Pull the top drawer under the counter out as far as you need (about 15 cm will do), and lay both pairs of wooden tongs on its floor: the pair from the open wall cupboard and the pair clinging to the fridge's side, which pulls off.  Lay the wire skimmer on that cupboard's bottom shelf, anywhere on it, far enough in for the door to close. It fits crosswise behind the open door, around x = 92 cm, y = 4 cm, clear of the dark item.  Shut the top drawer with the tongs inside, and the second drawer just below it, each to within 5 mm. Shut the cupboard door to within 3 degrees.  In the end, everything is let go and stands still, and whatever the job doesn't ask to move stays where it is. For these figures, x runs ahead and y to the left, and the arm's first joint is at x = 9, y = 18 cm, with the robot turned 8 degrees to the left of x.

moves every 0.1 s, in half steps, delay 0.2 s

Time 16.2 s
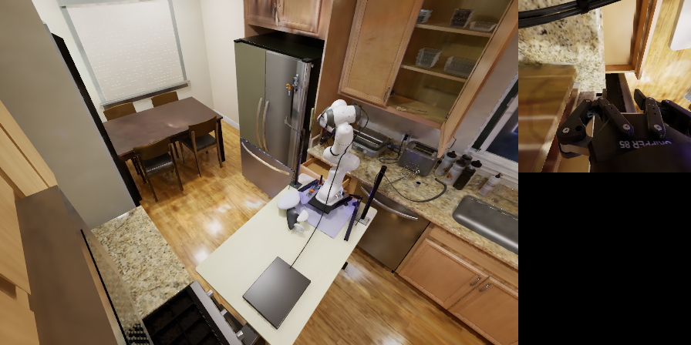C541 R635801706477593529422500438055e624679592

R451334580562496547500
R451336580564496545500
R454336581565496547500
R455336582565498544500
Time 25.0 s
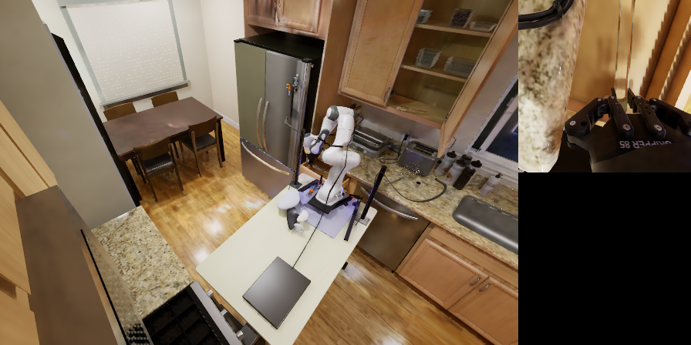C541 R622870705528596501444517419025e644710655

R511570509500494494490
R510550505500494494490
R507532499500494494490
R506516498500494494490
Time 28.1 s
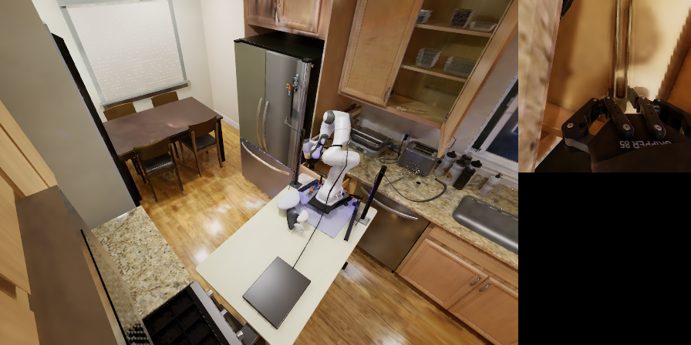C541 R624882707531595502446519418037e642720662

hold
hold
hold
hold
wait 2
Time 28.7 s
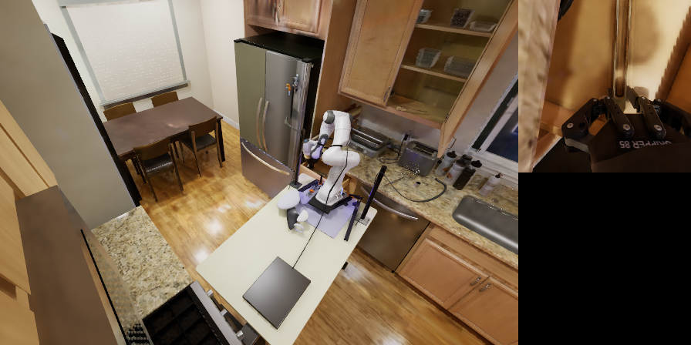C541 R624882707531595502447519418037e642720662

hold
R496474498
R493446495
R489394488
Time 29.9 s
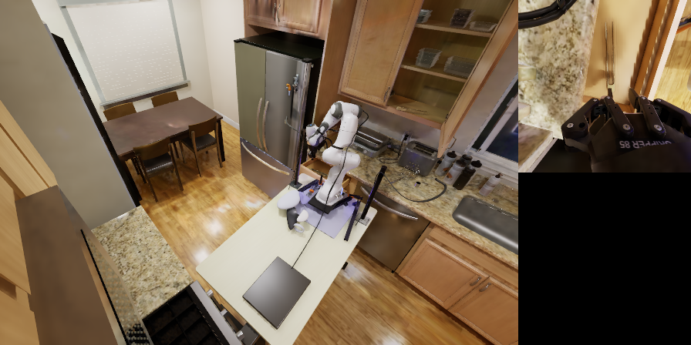C541 R622843702519598495439508421037e644692635

R596340440496516511500
R603334444499512508500
R605328450502508506500
R615328458506502500500
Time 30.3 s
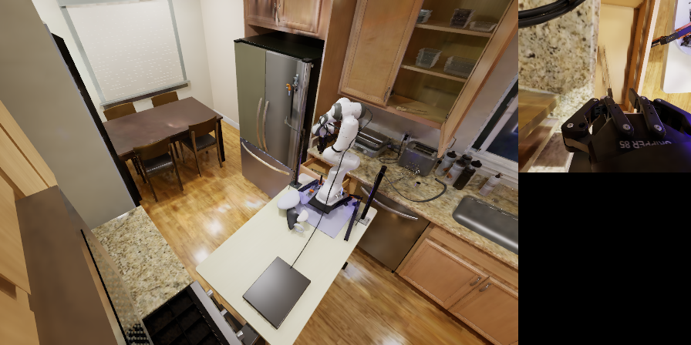C541 R638818694506599489430496429037e636680608

R619332462507498496500
R621338468509494492500
R622342472512490489500
R626342480514488488500
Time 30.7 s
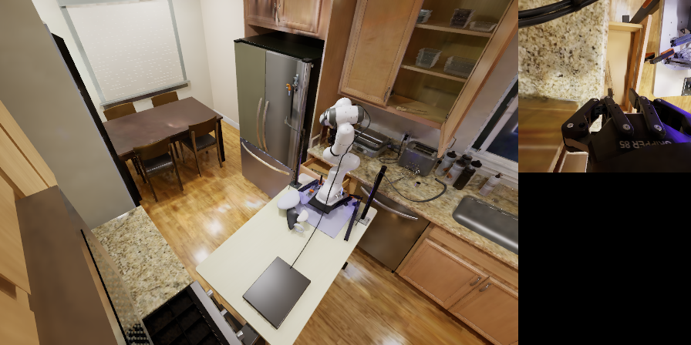C541 R654798689505599491430497429037e627678591

R632344480512486484500
R636344479511484482500
R637344481511484482500
R637346481511484482500
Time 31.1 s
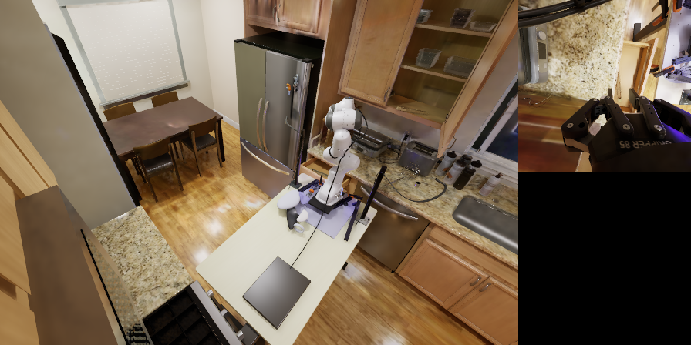C541 R675774686511599500436507424037e621680578

R640346481510486484500
R640346481508486482500
R640346481508486482500
R641348482508486482500
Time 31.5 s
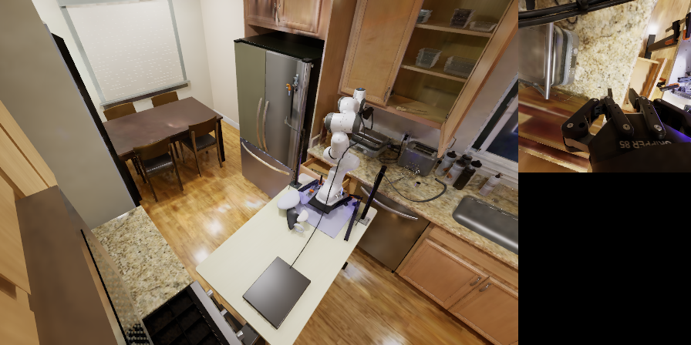C541 R692755684518598508443517420037e620681574

R641350482508486485500
R650354488508486485500
R656360496507488486500
R668376509507488486500
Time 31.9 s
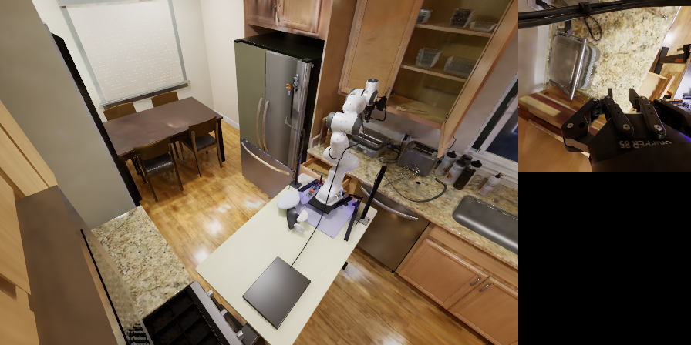C541 R711733681525595518452528417037e622681573

R677388520505488488500
R689412539505488490500
R695430558506488492500
R694450575506488495500
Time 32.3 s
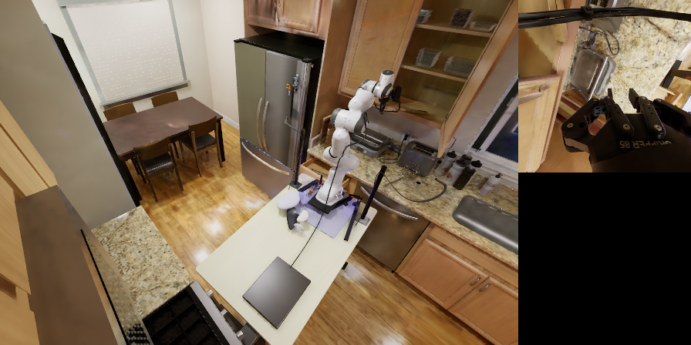C541 R732714680530592527462537416037e630679579

R693462586507490496500
R665472582506492495500
R639478570503494495500
R593482549
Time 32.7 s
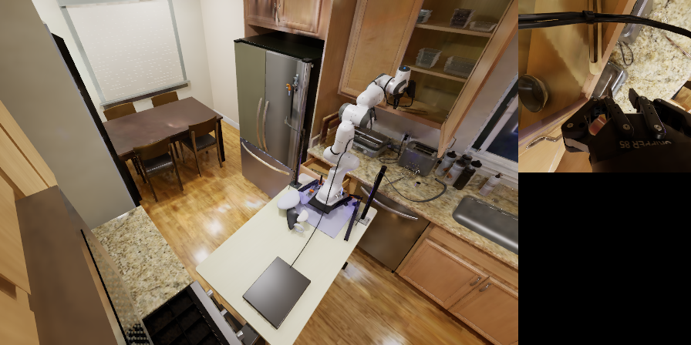C541 R759707688530589534469543415037e646678593

R559482531
R533482516
R519484507
R515488502
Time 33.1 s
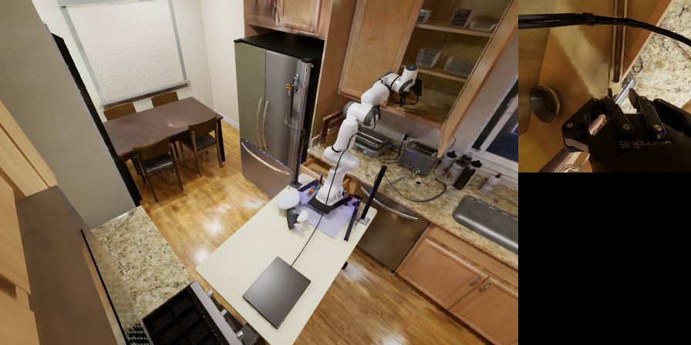C541 R769707693531588535472544415037e654680602

R514492501
R514496501
R511500504
R507502505
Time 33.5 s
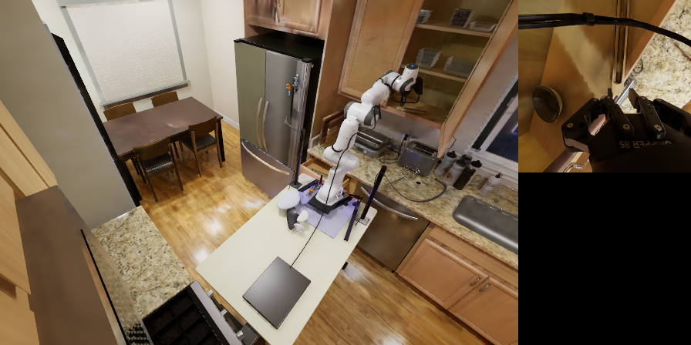C541 R770705694531588535472544415037e655681603

R503500503
hold
R496498498
R496498498
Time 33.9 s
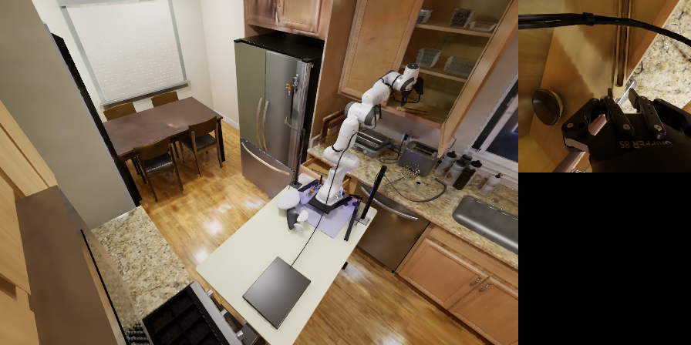C541 R771705694531589534471543414037e657681605

R496500498
R496500498
R496500498
R494500500
R494500500
R494500500
R510514496495502504509
R527526495491502505509
R541538496488502505506
R554548503487500503500
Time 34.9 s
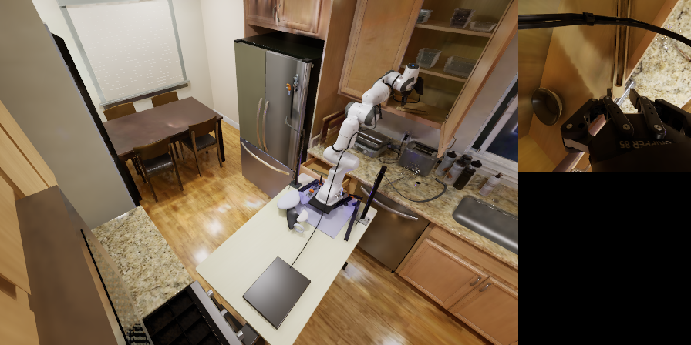C541 R771706693530590533470542414046e658682606

R552550510489500502500
R546548516492498499500
R540542515493498498500
R533536513
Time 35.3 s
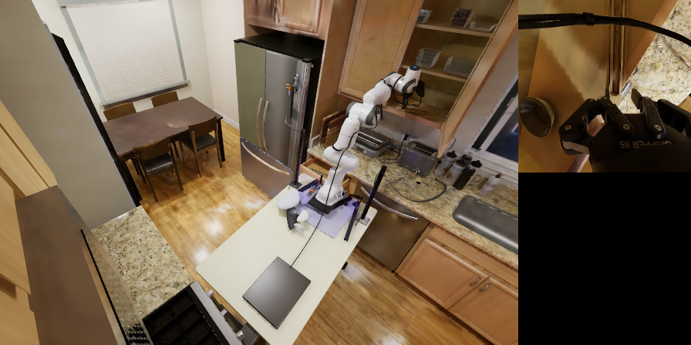C541 R776713694527592528468536413046e661683609

R529522509
R527510506500496494500
R525502504502496493500
R524500503502496493500
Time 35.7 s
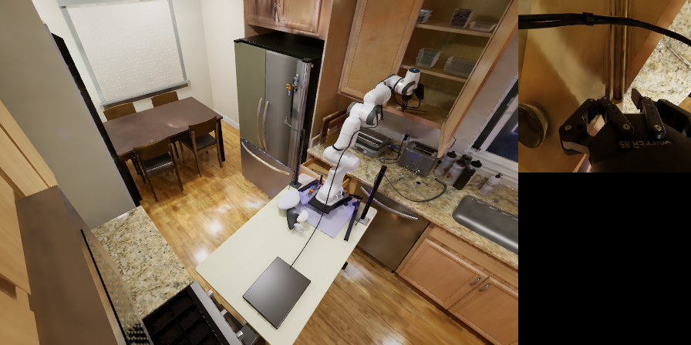C541 R777718695526593526467534412046e663685612

R523500501500496494500
R523502501500496494500
R520502501
R514502504
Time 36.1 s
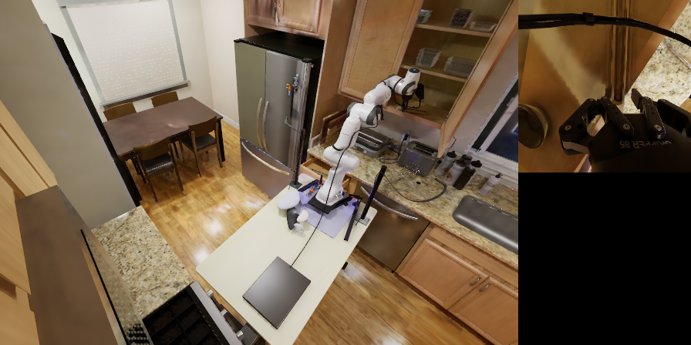C541 R778718695527592527468535412046e663685612

R507502505
R502500506
R501500504
hold
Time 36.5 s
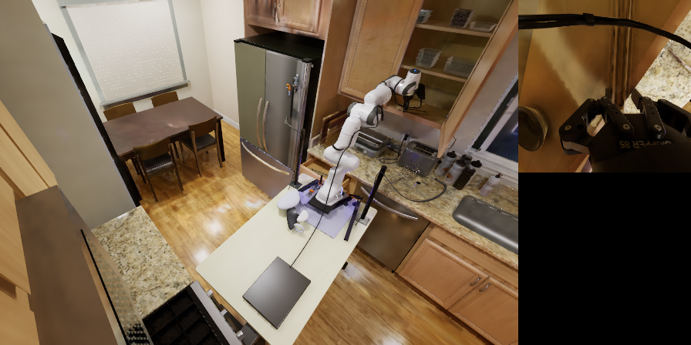C541 R780718695529592527470535411046e664685612

hold
hold
hold
hold
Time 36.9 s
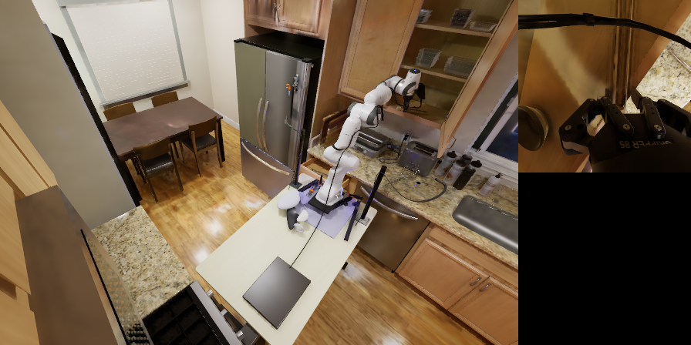C541 R780718695529592527470536412046e664685612

R498502501500500500460
R498502501500500500460
R498502501500500500460
R498504501500500500466
R497506500498500501472
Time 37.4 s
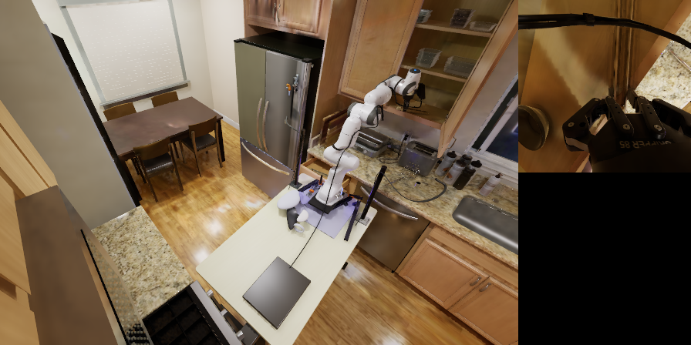C541 R780717695529592527470536412031e664685612

R499506498498500501472
R499504498498500501472
R499504498
R499504498
R499504498
R499504498
R499504498
R499504498
R499504498
R499504498
R499504498
R499504498
R499504498
R499504498
R499504498
R499504498
R499504498
R499504498
R499504498
R489482491
R480458483
R459446472
R441434464
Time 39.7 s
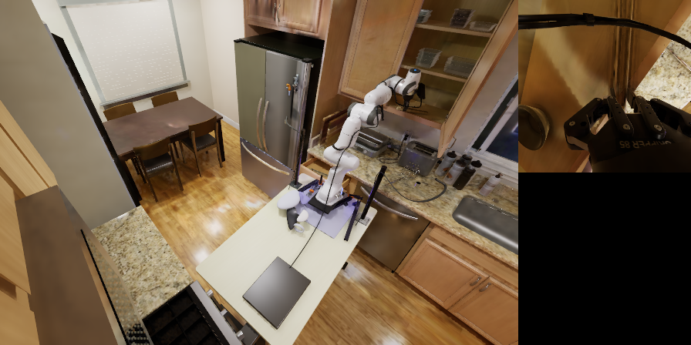C541 R780717695528592527470535411028e664685612

R407440449
R372450436
R334480430502506499490
R311506427500508500490
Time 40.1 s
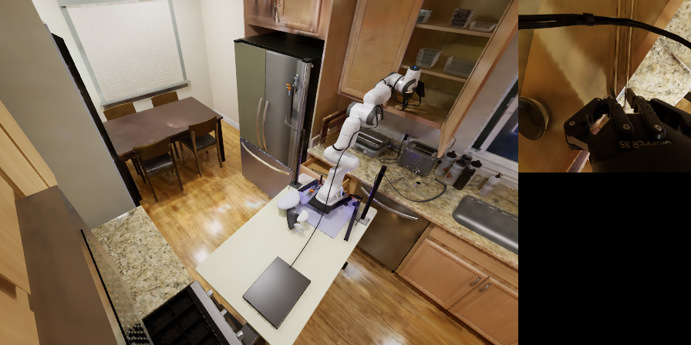C541 R774713692527593526471534411028e660683609

R306546439496512501490
R310576451494514502490
R326604466491518502490
R341618477490518501490
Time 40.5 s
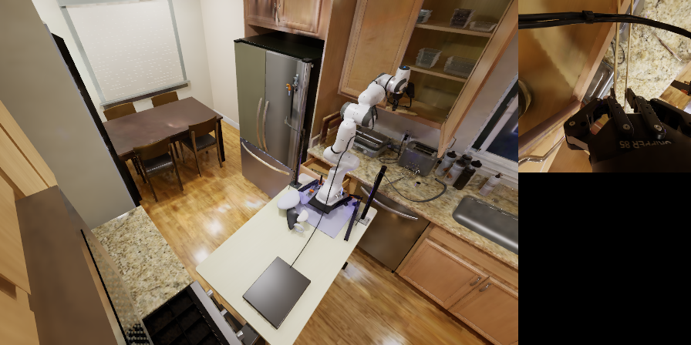C541 R747716685523595521466528410028e645678594

R352624483489520502490
R359622488489520502490
R362618488490520501490
R365614488489520499490
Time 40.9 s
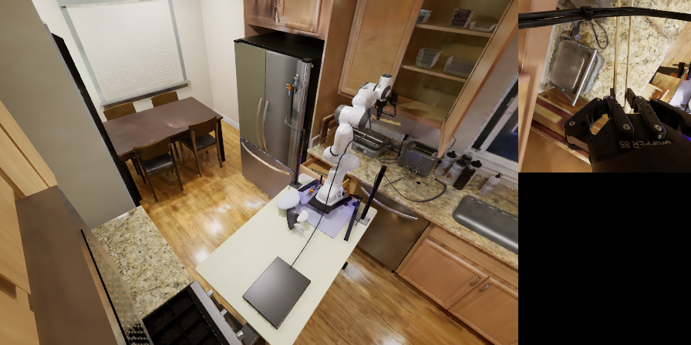C541 R726734685518598511459518411028e636678586

R368612489490520498490
R369612490490520498490
R370612492490520498490
R370612492490520501490
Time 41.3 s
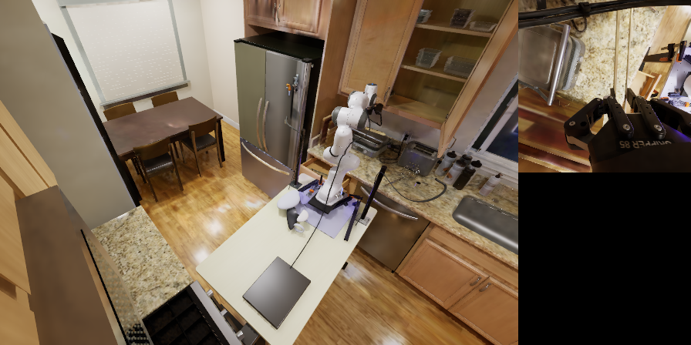C541 R705755685513599500451506413028e632678584

R371612496491520502490
R371616502493520504490
R375622503494520502490
R379628505496520501490
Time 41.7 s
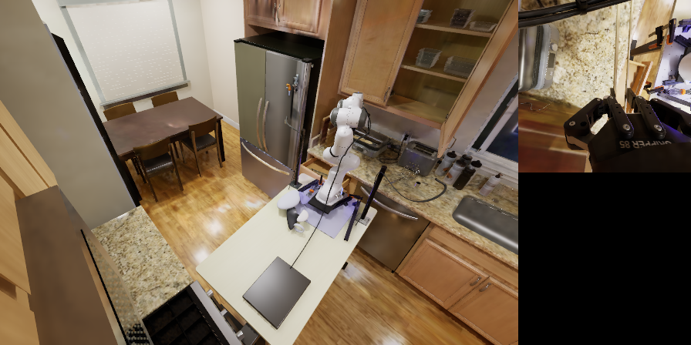C541 R684774684509599489444495417028e630678586

R388634503496518498490
R392640502497516497490
R402646498502514493490
R408652495503514492490
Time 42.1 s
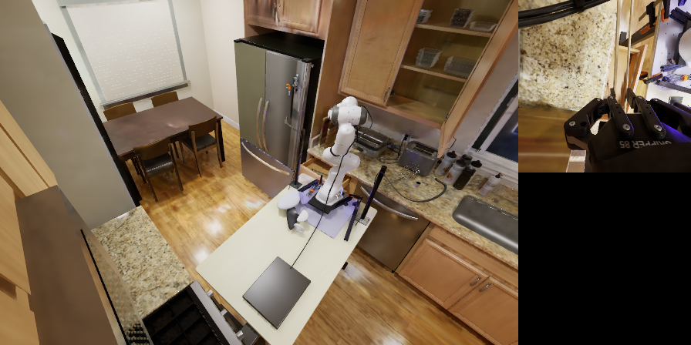C541 R666794684505598482438488423028e632678592

R418656492508512488490
R428660488510510484490
R438662488511506482490
R438664488511504482490
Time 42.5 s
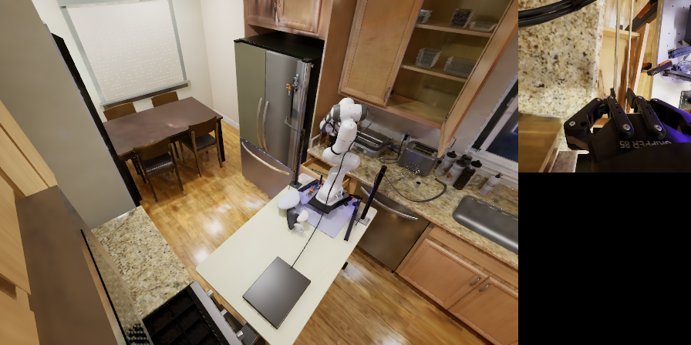C541 R650822682507598480433490427028e637680607

R447660494511504485490
R449658500511504491490
R464648508509504495490
R477640520507504496490
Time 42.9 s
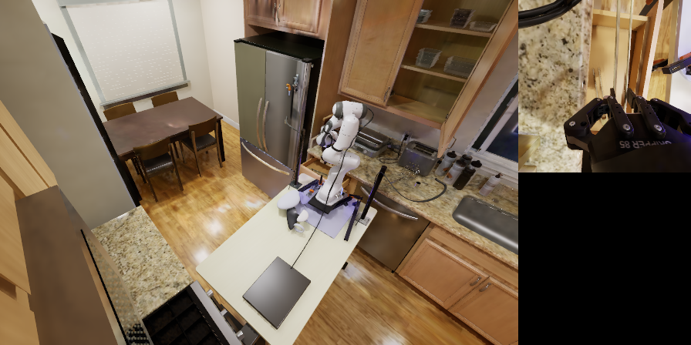C541 R642846679515597483432498427028e645687626

R488626526506504498490
R492614531507502499490
R493596528509500498490
R493580525509500498490
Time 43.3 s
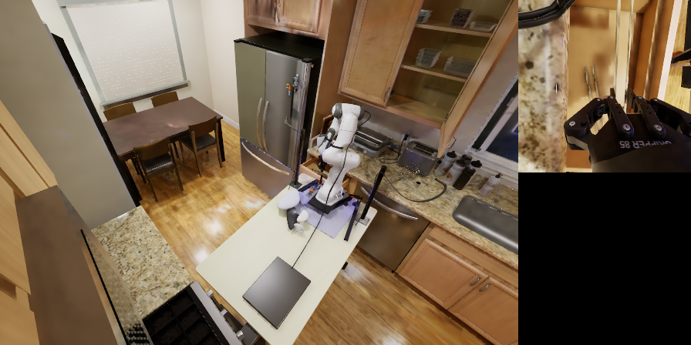C541 R640867678516597482430498428028e650700645

R491564524509498498490
R491552524509498498490
R491530524510498499490
R490510522508498501490
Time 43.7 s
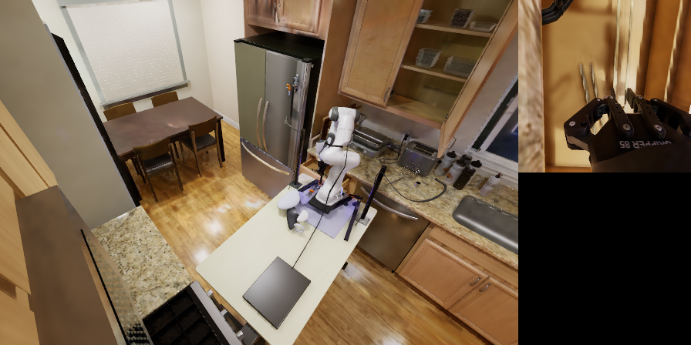C541 R641879679516597482430499429028e649709654

R490494519508498501490
R490490519508498501490
R490490519508498501490
R489490518508498501490
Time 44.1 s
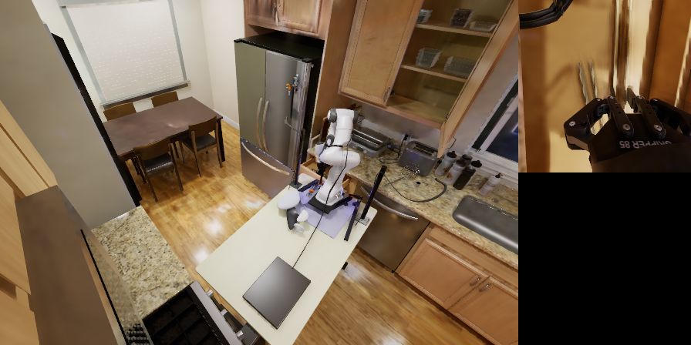C541 R641883679517597482430499429028e648713657

R491490514507500499490
R492490507
R497490503
R500490500
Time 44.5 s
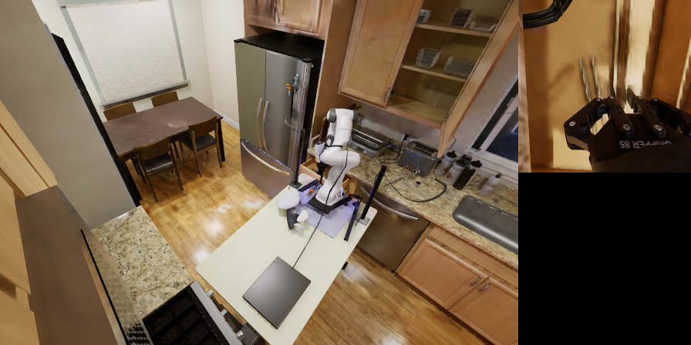C541 R640883681517597485430501428028e647713658

R504490499
R504490499
R503492497
R502492496
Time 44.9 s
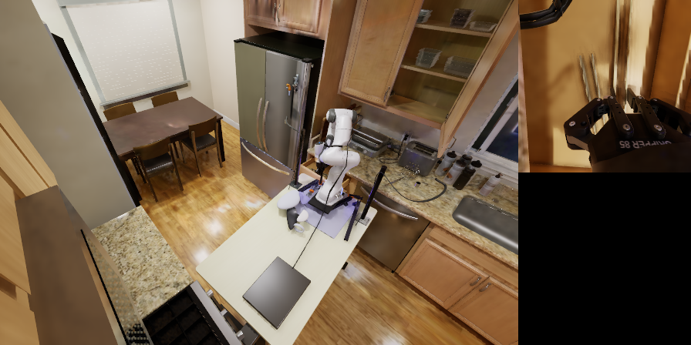C541 R639882682517598486430502428027e646713658

R502494493
R502496493
R502498496
hold
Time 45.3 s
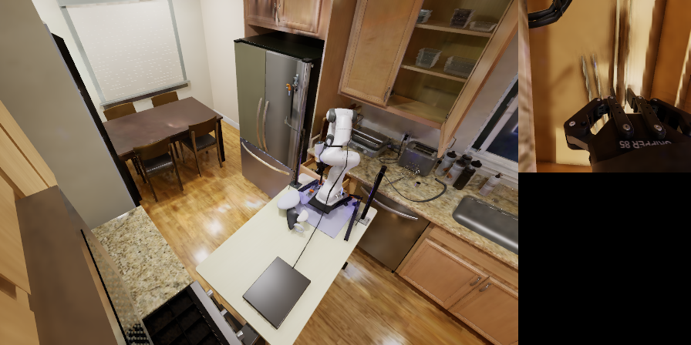C541 R639881682517598486430502428027e646712657

hold
hold
R502502499498500501514
R502502499498500501510
